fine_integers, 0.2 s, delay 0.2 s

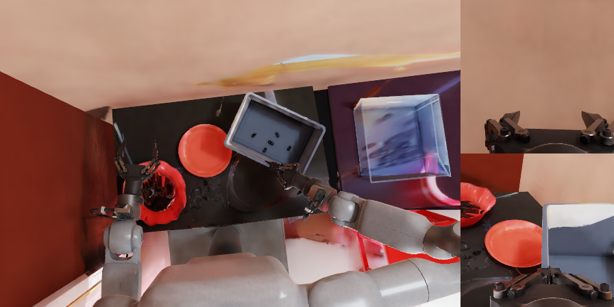R 320 -176 179, 53 65 -54, 84 -50 23, 3. L 418 210 319, 96 -15 -26, -16 -99 -1, 89. Camera 273 -44 1408, 7 -1 -100, -10 -99 0
32029,-17550,17885,-21206,-13853,-13119,322,41768,20959,31903,24123,-1978,18587,8940

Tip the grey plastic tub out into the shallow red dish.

33538,-15169,17119,-18477,-18284,-14186,0,41768,20958,31903,24123,-1978,18587,8940
